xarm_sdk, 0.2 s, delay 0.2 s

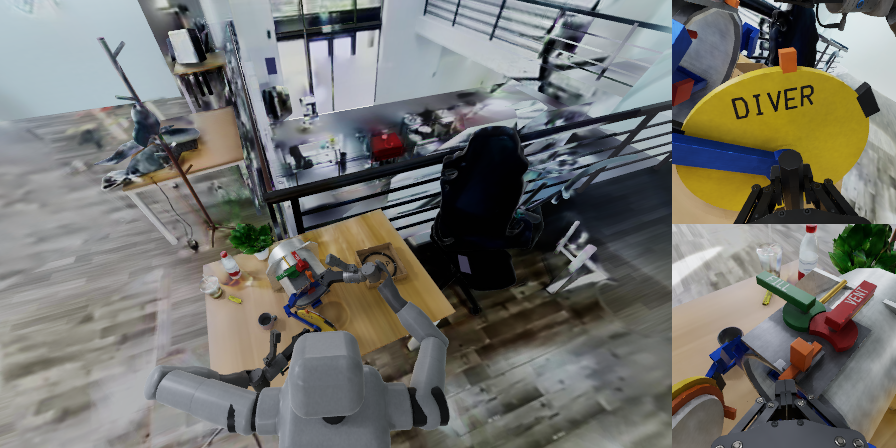R 485 74 284, 16 89 -42, 98 -18 0, 0. L 294 109 163, 70 -70 -9, -57 -64 51, 19. Camera -65 -12 1292, 65 0 -76, -2 -100 -1
right.set_servo_cartesian([485.4, 73.6, 283.7, 179.8, -64.9, 80.0])
right.set_gripper_position(0)
left.set_servo_cartesian([293.7, 109.2, 163.3, 99.9, -58.7, 36.5])
left.set_gripper_position(225)

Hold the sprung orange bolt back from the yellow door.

right.set_servo_cartesian([485.5, 73.7, 283.9, 179.9, -64.9, 79.8])
left.set_servo_cartesian([368.2, 67.6, 161.1, 80.6, -62.7, 69.4])
left.set_gripper_position(155)
